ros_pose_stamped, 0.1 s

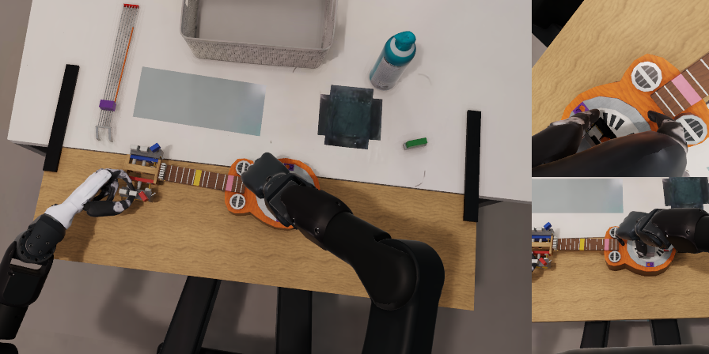R 451 -4 70, -30 -6 -95, 64 73 -25, 55, tips -17 85 169, -16 160 178, -33 104 137, -39 104 115, -53 104 115. L 422 266 69, 1 -97 -25, 100 1 -1, 9, tips 42 113 145, 40 154 144, 50 116 106, 63 116 91, 86 113 82. Camera 297 -33 1038, 20 3 -98, 14 -99 0
right_pose: {position: {x: 0.4510, y: -0.0038, z: 0.0703}, orientation: {x: -0.357, y: -0.921, z: 0.084, w: 0.131}}
right_gripper: {position: 0.0550}
right_thumb: {thumb_x: -0.0169, thumb_y: 0.0852, thumb_z: 0.1695}
right_index: {index_x: -0.0161, index_y: 0.1597, index_z: 0.1777}
right_middle: {middle_x: -0.0334, middle_y: 0.1042, middle_z: 0.1366}
right_ring: {ring_x: -0.0389, ring_y: 0.1044, ring_z: 0.1154}
right_little: {little_x: -0.0534, little_y: 0.1041, little_z: 0.1148}
left_pose: {position: {x: 0.4220, y: 0.2656, z: 0.0689}, orientation: {x: 0.556, y: 0.564, z: -0.431, w: 0.433}}
left_gripper: {position: 0.0089}
left_thumb: {thumb_x: 0.0416, thumb_y: 0.1133, thumb_z: 0.1455}
left_index: {index_x: 0.0402, index_y: 0.1539, index_z: 0.1435}
left_middle: {middle_x: 0.0500, middle_y: 0.1165, middle_z: 0.1064}
left_ring: {ring_x: 0.0626, ring_y: 0.1158, ring_z: 0.0911}
left_little: {little_x: 0.0856, little_y: 0.1133, little_z: 0.0821}

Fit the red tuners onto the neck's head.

right_pose: {position: {x: 0.4344, y: -0.0170, z: 0.0490}, orientation: {x: -0.357, y: -0.916, z: 0.115, w: 0.146}}
right_gripper: {position: 0.0604}
right_thumb: {thumb_x: -0.0169, thumb_y: 0.0859, thumb_z: 0.1694}
right_index: {index_x: -0.0161, index_y: 0.1590, index_z: 0.1778}
left_pose: {position: {x: 0.4251, y: 0.2654, z: 0.0690}, orientation: {x: 0.557, y: 0.566, z: -0.434, w: 0.425}}
left_gripper: {position: 0.0000}
left_thumb: {thumb_x: 0.0415, thumb_y: 0.1130, thumb_z: 0.1457}
left_index: {index_x: 0.0402, index_y: 0.1538, index_z: 0.1435}
left_little: {little_x: 0.0855, little_y: 0.1133, little_z: 0.0820}
